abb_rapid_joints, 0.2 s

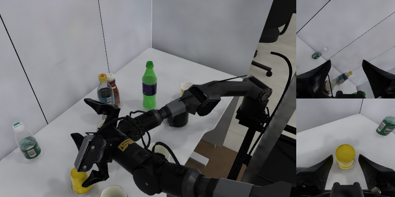R joints 61 163 -148 -1 28 1, 358 300 63, 40 68 -61, 86 -51 0, 73. L joints 0 49 -21 15 -28 -68, 303 285 338, 99 -10 4, -9 -58 81, 89. Camera -41 519 754, 41 -62 -67, -83 -56 0
T_ROB_R: MoveAbsJ [61.0,163.2,-148.2,-1.2,27.6,0.6], vmax, fine, tool0;
T_ROB_R: g_MoveTo 73.2;
T_ROB_L: MoveAbsJ [0.1,49.1,-21.5,15.1,-27.8,-67.9], vmax, fine, tool0;
T_ROB_L: g_MoveTo 89.1;

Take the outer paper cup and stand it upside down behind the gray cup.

T_ROB_R: MoveAbsJ [61.1,151.3,-132.5,-1.7,22.3,1.2], vmax, fine, tool0;
T_ROB_R: g_MoveTo 73.6;
T_ROB_L: g_MoveTo 89.8;
